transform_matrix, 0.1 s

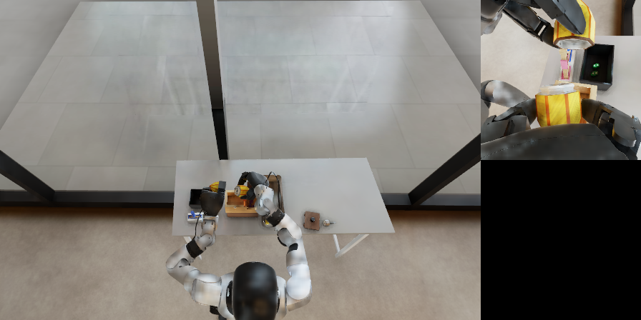R 379 54 209, -26 67 -70, 96 25 -12, 45, tips -23 71 125, -21 124 117, -53 60 56. L 370 136 241, 84 -6 -54, 49 -31 81, 45, tips 4 55 129, 4 109 133, 42 40 59. Camera -97 22 1204, 53 4 -85, 5 -100 -1
right matrix: -0.091 0.961 -0.260 0.379 0.701 0.247 0.669 0.054 0.707 -0.121 -0.697 0.209; gripper: 0.045; thumb: -0.023 0.071 0.125; index: -0.021 0.124 0.117; middle: -0.053 0.060 0.056
left matrix: 0.220 0.492 0.842 0.370 0.947 -0.313 -0.064 0.136 0.232 0.812 -0.536 0.241; gripper: 0.045; thumb: 0.004 0.055 0.129; index: 0.004 0.109 0.133; middle: 0.042 0.040 0.059

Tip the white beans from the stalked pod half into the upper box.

right matrix: -0.161 0.965 -0.208 0.380 0.733 0.258 0.630 0.059 0.661 -0.051 -0.749 0.203; gripper: 0.000; thumb: -0.022 0.071 0.125; index: -0.021 0.125 0.118
left matrix: 0.194 0.780 0.595 0.388 0.981 -0.166 -0.102 0.158 0.019 0.603 -0.797 0.227; gripper: 0.000; middle: 0.042 0.040 0.058
